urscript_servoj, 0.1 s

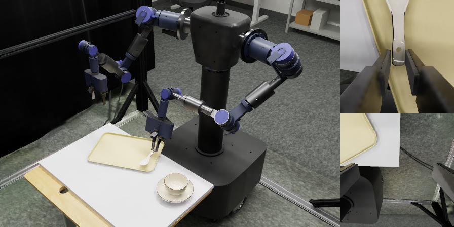R joints 119 -69 -67 -104 14 138 -5, 423 -474 199, 2 1 -100, 0 -100 -1, 90. L joints 41 105 -8 -65 -25 92 -103, 399 -52 54, 37 6 -93, 16 -99 0, 18. Camera 1499 1040 1343, -62 -55 -56, -67 75 0
servoj([2.0772, -1.1984, -1.1779, -1.8217, 0.2399, 2.4111, -0.0789]) # right
rq_move(1) # right
servoj([0.7072, 1.8375, -0.1427, -1.1280, -0.4436, 1.6075, -1.7921]) # left
rq_move(205) # left

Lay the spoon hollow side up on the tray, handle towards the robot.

servoj([2.0830, -1.1952, -1.1775, -1.8184, 0.2403, 2.4133, -0.0807]) # right
servoj([0.7081, 1.8382, -0.1395, -1.1191, -0.4440, 1.5983, -1.7928]) # left
rq_move(255) # left
